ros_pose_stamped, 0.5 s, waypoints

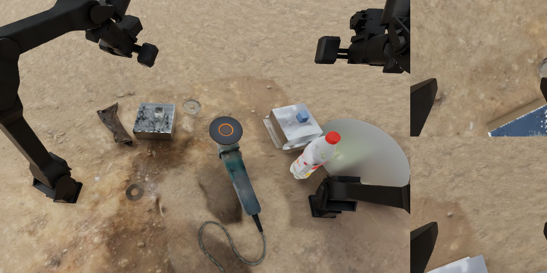R 345 -386 288, 76 1 -65, 0 -100 -1, 86. L 407 204 195, 44 -21 -87, -40 -92 1, 86. Camera -167 -40 659, 52 2 -85, 5 -100 0
right_pose: {position: {x: 0.3452, y: -0.3855, z: 0.2875}, orientation: {x: -0.907, y: 0.000, z: -0.421, w: 0.003}}
right_gripper: {position: 0.0860}
left_pose: {position: {x: 0.4069, y: 0.2036, z: 0.1948}, orientation: {x: 0.947, y: -0.195, z: 0.247, w: 0.059}}
left_gripper: {position: 0.0858}

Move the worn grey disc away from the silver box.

right_pose: {position: {x: 0.3452, y: -0.3855, z: 0.2875}, orientation: {x: -0.907, y: 0.000, z: -0.422, w: 0.003}}
left_pose: {position: {x: 0.3574, y: 0.0489, z: 0.0667}, orientation: {x: 0.925, y: -0.364, z: 0.096, w: 0.041}}
